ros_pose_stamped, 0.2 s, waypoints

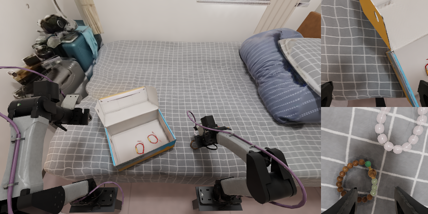R 268 -260 55, 28 6 -96, 24 -97 1, 39. L 268 350 308, 47 -1 -88, -1 -100 0, 90. Camera -82 -6 821, 63 -2 -78, -1 -100 1
right_pose: {position: {x: 0.2676, y: -0.2600, z: 0.0545}, orientation: {x: -0.983, y: -0.119, z: -0.141, w: 0.012}}
right_gripper: {position: 0.0393}
left_pose: {position: {x: 0.2683, y: 0.3501, z: 0.3084}, orientation: {x: 0.970, y: -0.007, z: 0.242, w: 0.004}}
left_gripper: {position: 0.0896}

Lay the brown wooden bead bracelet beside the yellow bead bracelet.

right_pose: {position: {x: 0.2698, y: -0.2592, z: 0.0416}, orientation: {x: -0.985, y: -0.124, z: -0.118, w: 0.013}}
right_gripper: {position: 0.0385}
left_pose: {position: {x: 0.2684, y: 0.3501, z: 0.3085}, orientation: {x: 0.970, y: -0.007, z: 0.242, w: 0.004}}
